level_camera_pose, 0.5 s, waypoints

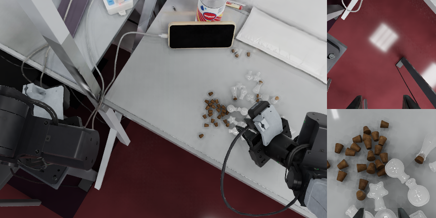R 188 764 167, -53 62 58, 75 2 66, 24. L -173 638 104, 13 99 10, 97 -15 22, 30. Camera 795, 0 96 26, 100 0 0
R547691292447562558575502566024 L457659276513599510597485522030

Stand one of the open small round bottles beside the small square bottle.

R547690293448562558575501566024 L457659276513599510597486522030
